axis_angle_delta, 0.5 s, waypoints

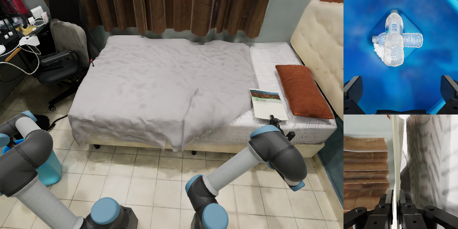R 611 -656 518, 100 0 1, 1 1 -100, 6. L 321 924 423, 0 0 -100, -38 -93 0, 85. Camera -211 -69 1475, 64 4 -76, 7 -100 0

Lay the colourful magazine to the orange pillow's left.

right position: 0.1 -0.1 -0.3; rotation: -0.27 0.96 0.02 1.7; gripper: 1.9
left position: 0.0 0.0 0.0; gripper: 8.5
